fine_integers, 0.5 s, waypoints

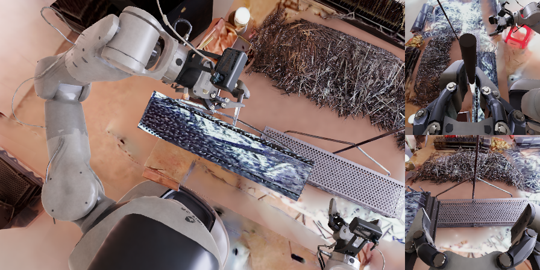R 456 -340 373, 94 26 -23, 27 -96 -1, 126. L 384 74 688, 31 -86 -42, -95 -27 -15, 11. Camera 175 5 1265, 17 15 -97, 65 -76 0
45618,-34002,37269,-23152,-3081,-18260,12620,38443,7449,68758,17390,-14497,12565,1073

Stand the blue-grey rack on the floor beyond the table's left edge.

45618,-34002,37269,-23152,-3081,-18260,12620,37876,27412,68676,20578,-11776,14275,0
